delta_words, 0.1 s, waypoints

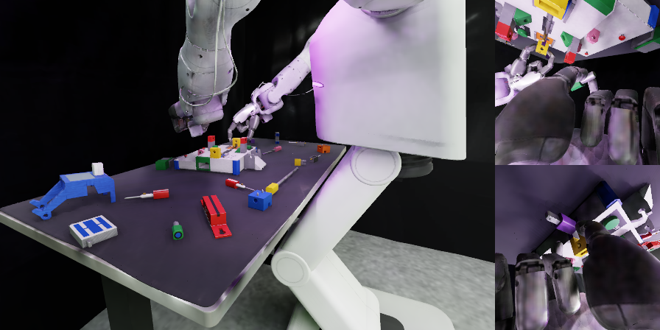R -31 177 1028, -11 96 -25, 95 3 -31, 34, tips -40 -73 200, -37 -114 198, -18 -75 99, 1 -78 90, 19 -87 80. L -167 106 843, 3 78 62, -87 -29 41, 8, tips -38 87 192, -38 103 192, -17 75 101, 3 76 93, 21 82 84. Camera 243, 0 26 97, 100 0 0

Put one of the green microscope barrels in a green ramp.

R right 0 tipaway 0 open 3t500499500i500501500 L left 2 up 74 away 31 tipaway 19 ccw 18 tipright 13 close 8
